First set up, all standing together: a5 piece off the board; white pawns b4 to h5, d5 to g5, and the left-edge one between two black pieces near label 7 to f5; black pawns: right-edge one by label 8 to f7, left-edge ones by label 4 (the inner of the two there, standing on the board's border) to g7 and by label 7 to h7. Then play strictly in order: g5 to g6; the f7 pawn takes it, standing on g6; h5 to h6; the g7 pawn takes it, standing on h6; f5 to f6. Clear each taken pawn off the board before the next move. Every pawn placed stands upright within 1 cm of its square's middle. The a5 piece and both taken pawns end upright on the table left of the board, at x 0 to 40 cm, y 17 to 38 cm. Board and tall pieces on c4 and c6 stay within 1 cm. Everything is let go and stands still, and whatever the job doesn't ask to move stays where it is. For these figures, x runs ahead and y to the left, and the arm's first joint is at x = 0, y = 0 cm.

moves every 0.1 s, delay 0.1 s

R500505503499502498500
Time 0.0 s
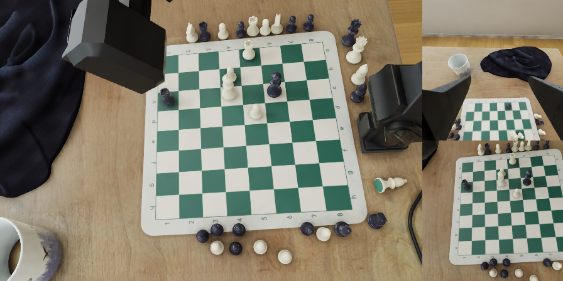C569 R465559302420560503502498600087

R500519511495507493500
R501538521490514487500
R505556531486522482500
R512567538483528478500
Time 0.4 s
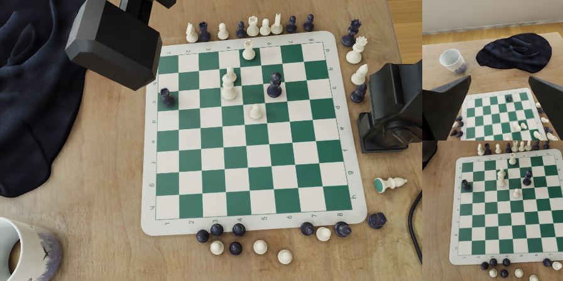C569 R466572310432572509520507598087

R521573541480533475500
R530573539479536474500
R538570535480538474500
R544563529482538476500
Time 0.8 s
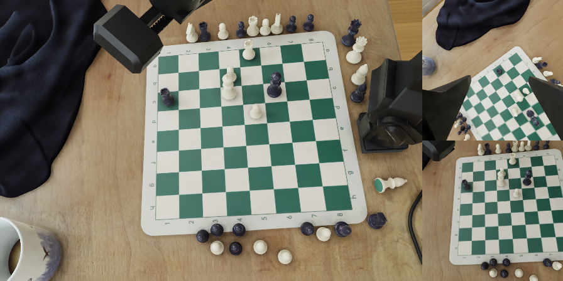C569 R476597324462592512563515576087

R545552522485536478500
R541541514488531481500
R532530508491524485500
R520517504495514491500
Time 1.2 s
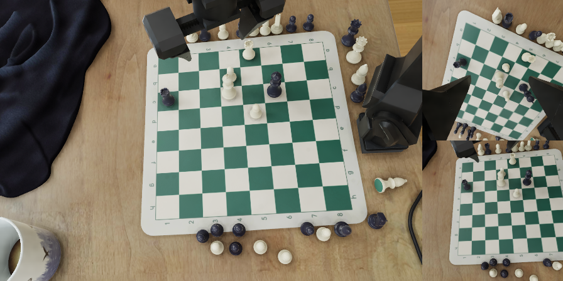C569 R493617332495600503593504537087

R508507502498506496500
R502501501
hold
hold
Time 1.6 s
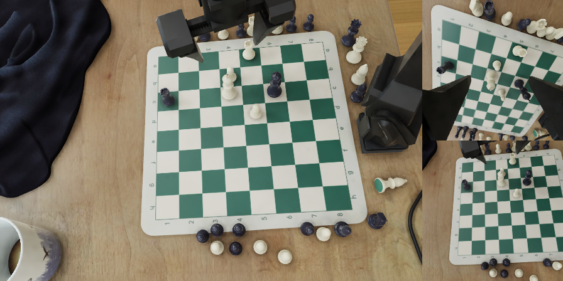C569 R496620332501600500596499529087

hold
R499505500500500500460
R499510499500501500460
R500513498500501500460
R500513499500500500474
R500512500
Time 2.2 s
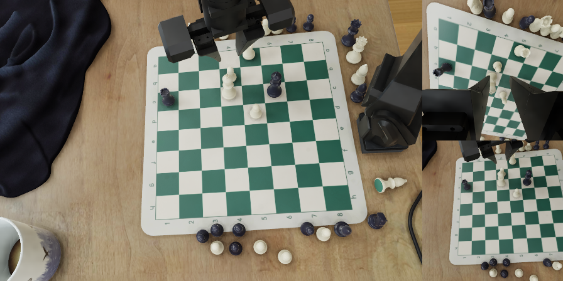C569 R496624332501600500596499528027

R500510500
R500509500
R500509500
R500507500
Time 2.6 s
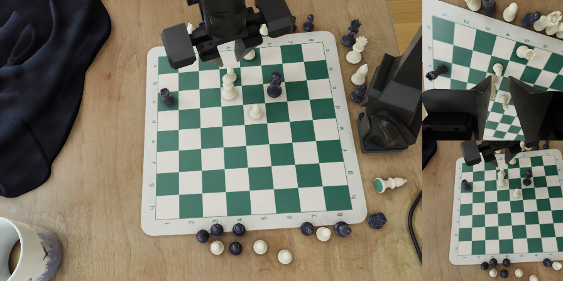C569 R496628332501600500596499528024

R500506500
R500505500
R500506500
R500506500
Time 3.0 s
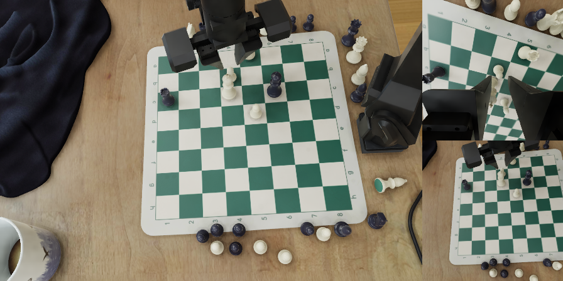C569 R496630332501600500596499528024

R500505500
R500504500
R500504500
R500505500
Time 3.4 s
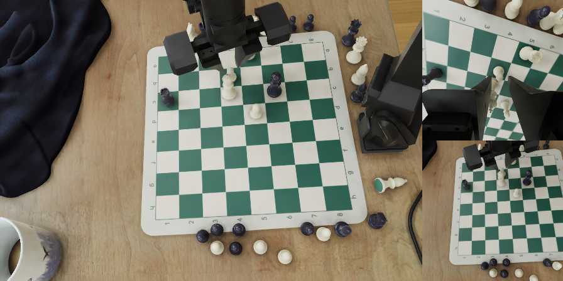C569 R496631332501600500596499528024

R500506500
R500505500
R500505500
R500505500
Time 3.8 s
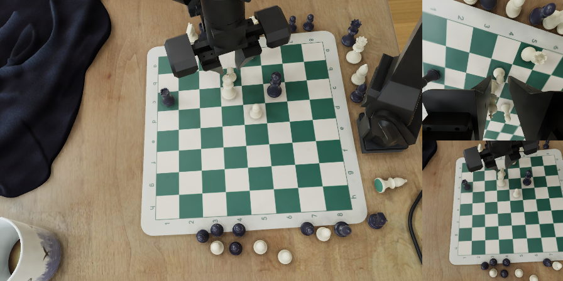C569 R496633332501600500596499528024

R500505500
R501503500
hold
hold
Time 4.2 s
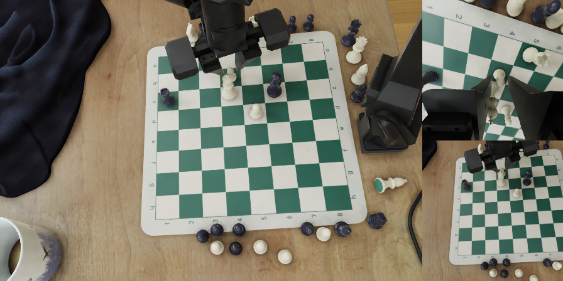C569 R496635332501600500596499528024

hold
hold
R500500500500500500475
R500500500500500500475
R500500500500500500489
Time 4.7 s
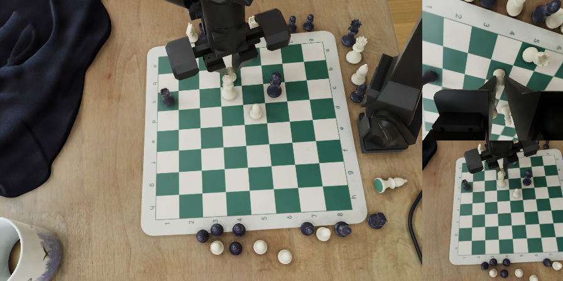C569 R496635332501600500596499528010

R500500500500500500492
R500500500500500500492
R500500500500500500492
R500494500
R500488500
R500485500
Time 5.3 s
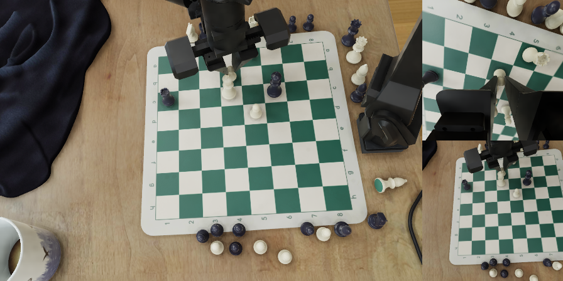C569 R496634332500600500596499528009

R500484500
R500484500
R500485500
R501485500
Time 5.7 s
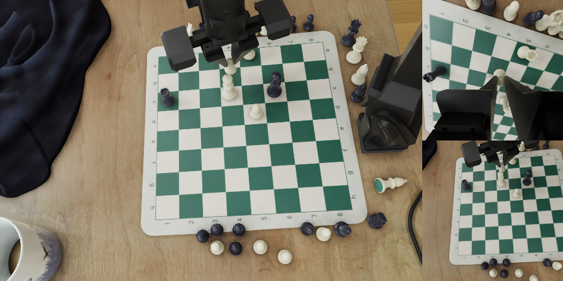C569 R496627332501600500596499528009

R500484500
R500490499
R500491499
R500488500
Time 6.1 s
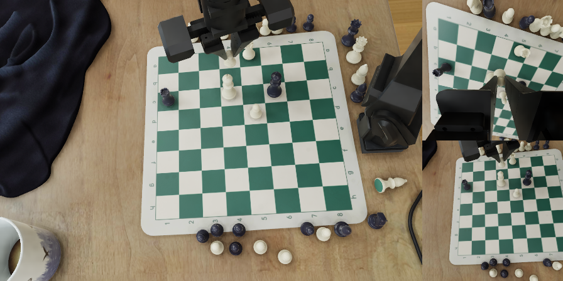C569 R496623332501600500596499528009

R500484500
R500484500
R500485500
R500485500
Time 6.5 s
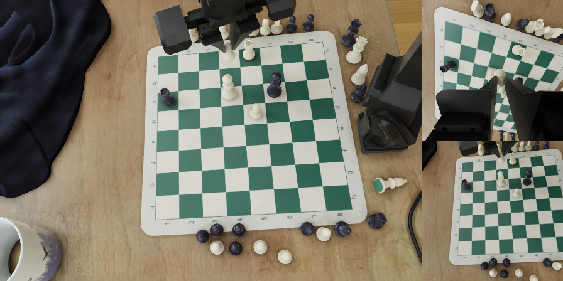C569 R496616332501600500596499528009

R501485500
R501484500
R500490499
R499496500
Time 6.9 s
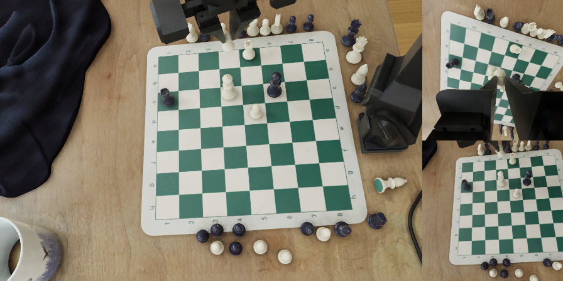C569 R496611332501600500596499528009

hold
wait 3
R499501497500497500492
R496504488500492500492
R493509475500485500492
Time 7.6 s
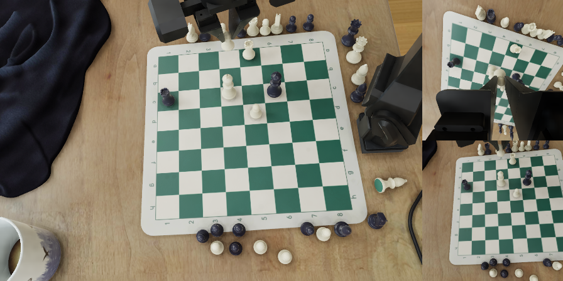C569 R495611330501600500595499532009

R491513463500478500492
R492517453500473500492
R495519446500468500492
R501520442500465500492
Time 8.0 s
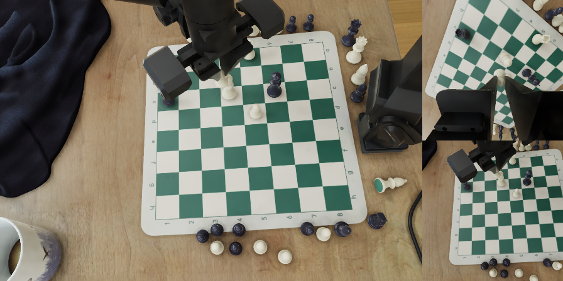C569 R492618313501600500577499563009

R507521440500464500492
R514522441501464500492
R519521445501464500492
R523520452500466500492
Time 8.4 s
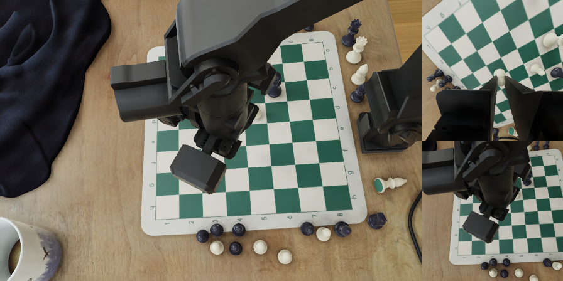C569 R497626289501600501537499593009

R524517461500470500492
R522514469500475500492
R518511478500481500492
R512507487500489500492
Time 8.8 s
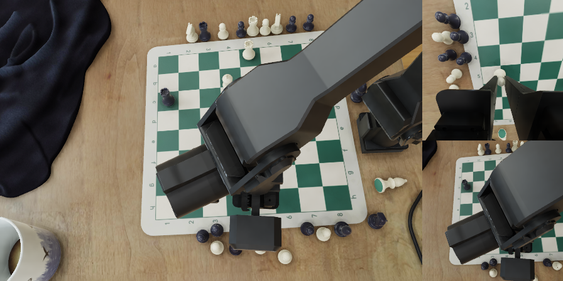C569 R506632276500600501501499600009

R505503495500496500492
hold
hold
hold
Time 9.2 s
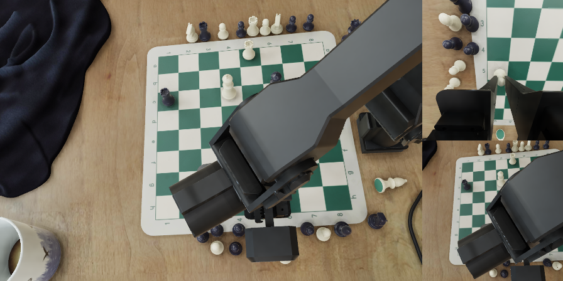C569 R507633275500600501497499600009

hold
R500501500
R500503499
R499504499
R500505499
R500505498
R500505498
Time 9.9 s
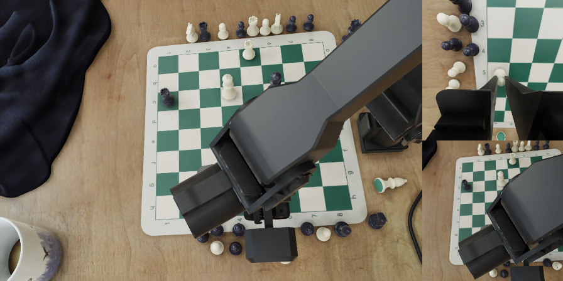C569 R507634275500600501498499600009

R500503499
hold
hold
hold
